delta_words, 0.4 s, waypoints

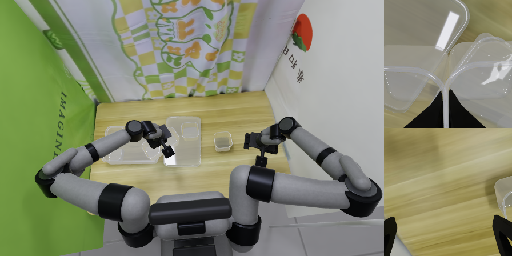R 274 962 327, 0 100 0, -98 0 20, 89. L -158 987 366, 1 100 0, -84 1 -54, 3. Camera 1126, -1 91 41, 100 2 0

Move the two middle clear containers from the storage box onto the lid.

R right 0 L right 56 down 3 near 11 cw 20 close 3
